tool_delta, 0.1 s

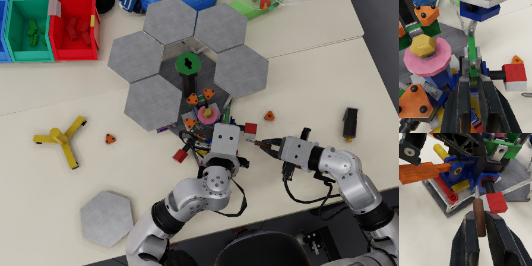R 141 820 239, -80 46 38, 28 -26 92, 9. L 53 809 268, 14 49 86, 98 3 -18, 6. Camera 929, 0 95 31, 100 0 0

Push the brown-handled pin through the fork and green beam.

R513521508504502488491 L500500500500500500494
